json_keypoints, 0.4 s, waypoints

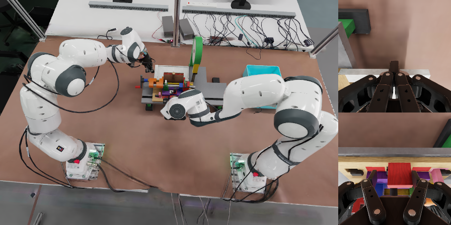R 353 -28 173, 61 4 -79, -5 100 1, 64. L 580 137 144, 2 -32 -95, 100 5 0, 1. Camera -163 -22 1113, 41 2 -91, 7 -100 1
{"right": {"points": [279.2, -32.5, 267.7, 355.0, -69.8, 172.6, 350.6, 14.3, 173.4]}, "left": {"points": [577.1, 175.6, 257.3, 589.8, 137.5, 143.7, 569.3, 136.5, 143.6]}}

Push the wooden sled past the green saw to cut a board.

{"right": {"points": [281.8, -63.7, 263.9, 357.8, -103.0, 169.9, 354.8, -18.9, 169.9]}, "left": {"points": [582.8, 141.8, 257.6, 594.8, 104.8, 143.6, 574.6, 104.1, 143.5]}}
